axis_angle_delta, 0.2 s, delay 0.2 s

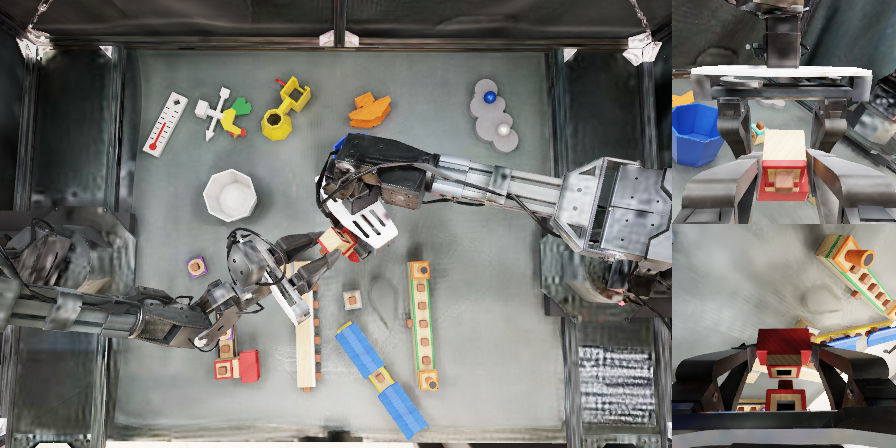R 37 -21 116, -41 -5 -91, -73 -58 36, 52. L 28 19 165, 54 -82 -19, -73 -57 37, 30. Camera -8 10 864, 10 -1 -100, 1 -100 1

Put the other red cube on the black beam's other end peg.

right position: -0.1 0.3 0.4; rotation: -1.00 -0.03 0.06 0.4; gripper: 3.8
left position: 0.0 0.0 0.0; rotation: -0.28 0.90 0.32 0.1; gripper: 1.7
